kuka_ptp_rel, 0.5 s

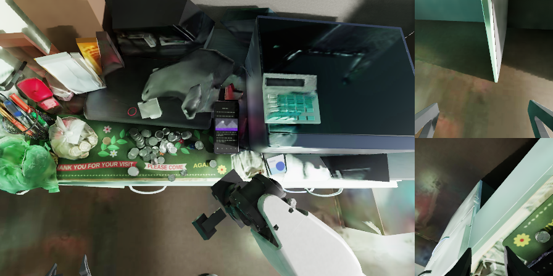R joints -76 -42 70 75 14 -5 97, 708 -247 83, 0 0 -100, 90 43 1, 32. L joints -6 9 1 -98 1 40 0, 594 299 -233, 78 8 -62, -1 -99 -14, 89. Torso joints -342. Base. Camera 743 -147 590, 24 -15 -96, -22 -97 10

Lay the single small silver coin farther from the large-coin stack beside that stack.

R: GRIP(31.9)
L: GRIP(89.1)
SET_base({forward 17.7, left 0.9, turn_left 2.77})
